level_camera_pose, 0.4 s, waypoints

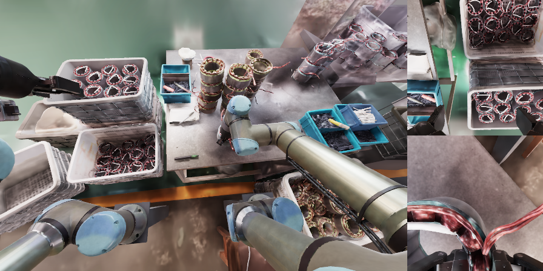R 142 673 292, 0 100 1, -60 0 -80, 23. L -388 330 282, -5 87 48, -99 0 -10, 88. Camera 1496, 5 90 43, 100 -5 0
R535668323500600501440500420023 L403582321495587548401500490088

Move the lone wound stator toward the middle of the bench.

R522678313501600500435500424000
